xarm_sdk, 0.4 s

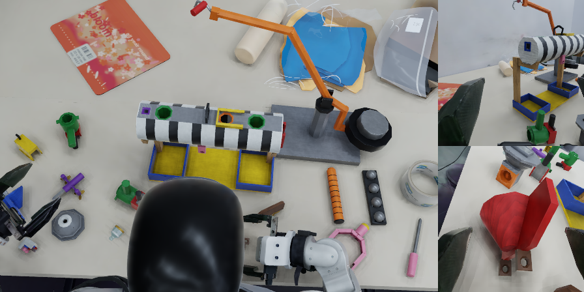R 181 -54 43, 21 93 -30, 92 -8 39, 78. L 222 275 192, 70 -68 21, -70 -72 0, 81. Camera -101 -28 893, 50 1 -87, 3 -100 0
right.set_servo_cartesian([181.1, -54.0, 42.6, 127.9, -60.4, 133.2])
right.set_gripper_position(813)
left.set_servo_cartesian([221.9, 274.8, 192.1, -0.5, -78.1, 136.2])
left.set_gripper_position(838)

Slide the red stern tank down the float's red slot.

right.set_servo_cartesian([183.6, -38.5, 36.2, 128.6, -60.3, 132.8])
right.set_gripper_position(816)
left.set_servo_cartesian([222.0, 274.8, 192.2, -0.5, -78.1, 136.1])
left.set_gripper_position(850)
